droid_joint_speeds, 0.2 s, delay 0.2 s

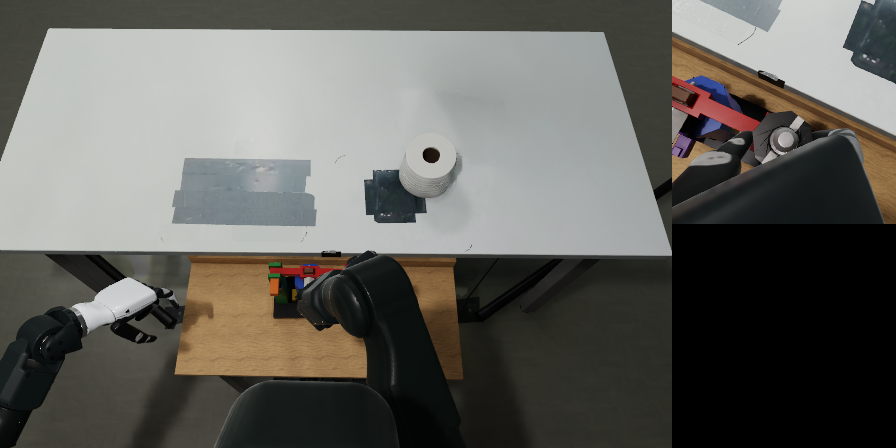R joints -124 0 141 -4 160 20 -66, 466 -62 149, 50 20 -85, 45 -89 6, 44, tips -16 81 195, -9 138 188, -19 101 133, -40 110 125, -61 122 120. L joints -14 75 -2 -17 -8 -3 -45, 324 311 175, -34 -70 -63, 90 -45 2, 63, tips 62 75 159, 54 169 157, 50 112 118, 72 114 107, 94 120 97. Camera 77 -37 1145, 44 2 -90, 5 -100 0

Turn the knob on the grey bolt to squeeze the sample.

[-0.04, 0.04, 0.06, 0.01, 0.03, -0.02, 0.10, 0.23, 0.001, -0.005, 0.000, 0.000, 0.000, 0.000, 0.000, 0.000, 0.000, 0.000, 0.000, 0.000, 0.000, 0.000, 0.000, 0.00, 0.00, 0.00, 0.00, 0.00, 0.00, 0.00, 0.35, 0.000, 0.000, 0.000, 0.000, 0.000, 0.000, 0.000, 0.000, 0.000, 0.000, 0.000, 0.000, 0.000, 0.000, 0.000]
